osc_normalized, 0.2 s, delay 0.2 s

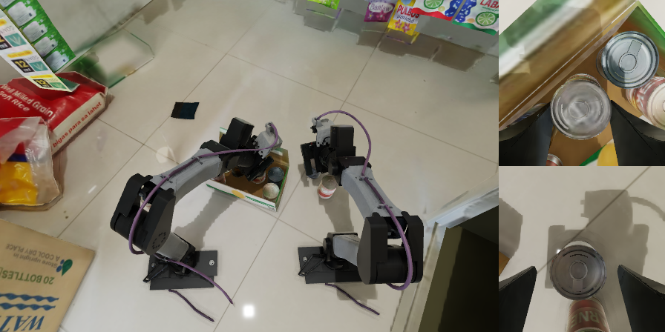R 299 -209 82, 66 16 -74, 25 -97 1, 82. L 281 -10 95, 30 -60 -74, -90 -44 -1, 53. Camera -158 19 900, 48 0 -88, -3 -100 -2

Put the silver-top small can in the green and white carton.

[-0.001, 0.000, -0.003, 0.000, 0.000, 0.000, -0.91, 0.013, -0.032, -0.008, 0.000, 0.000, 0.000, 0.09]
